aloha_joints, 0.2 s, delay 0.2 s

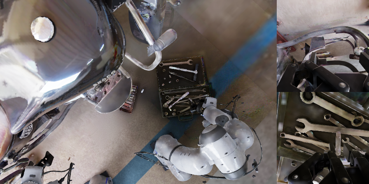R joints -87 16 -2 -145 -126 207 37, 166 -579 36, 36 -3 -93, -4 100 -5, 26. L joints 4 -62 8 -160 3 126 6, 348 323 367, 47 1 -88, -2 100 0, 88. Camera 314 -201 1399, 8 -6 -100, -50 -87 1
[0.076, -1.089, 0.133, -2.793, 0.053, 2.194, 0.105, 1.00, -1.523, 0.271, -0.031, -2.533, -2.204, 3.617, 0.648, 0.29]

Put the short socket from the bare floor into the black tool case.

[0.076, -1.089, 0.133, -2.793, 0.053, 2.194, 0.105, 1.00, -1.335, -0.043, -0.008, -2.662, -2.350, 3.619, 1.163, 0.51]
